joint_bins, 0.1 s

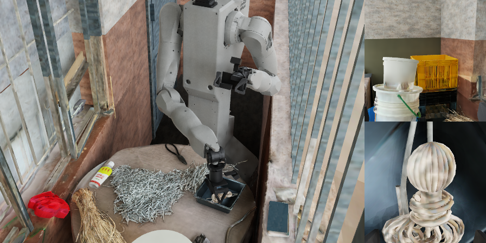R joints -32 8 61 62 65 -10 75, 494 272 26, 11 13 -99, 68 71 17, 74. L joints -36 5 2 -157 5 18 -4, 363 226 508, 97 0 23, 0 -100 0, 89. Camera 1737 765 1336, -73 -39 -56, -47 88 0

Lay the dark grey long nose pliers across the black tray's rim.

128 128 128 128 128 128 128 223 128 128 128 128 128 128 128 253
